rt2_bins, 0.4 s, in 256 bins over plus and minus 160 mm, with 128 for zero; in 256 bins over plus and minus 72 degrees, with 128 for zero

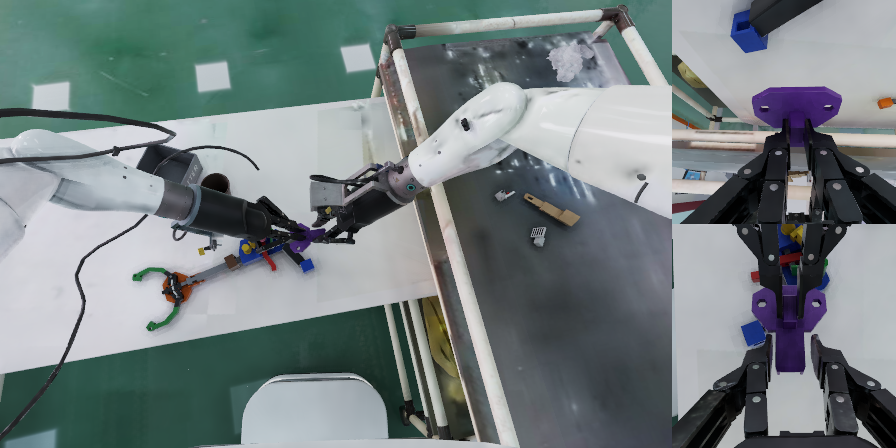R 348 0 122, -9 55 -83, 100 6 -7, 31. L 344 38 122, -1 -73 -69, 100 6 -7, 12. Camera 138 0 809, 32 -6 -95, -2 -100 5

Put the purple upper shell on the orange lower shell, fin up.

0 130 123 135 128 128 128 174 128 128 128 128 128 128 255
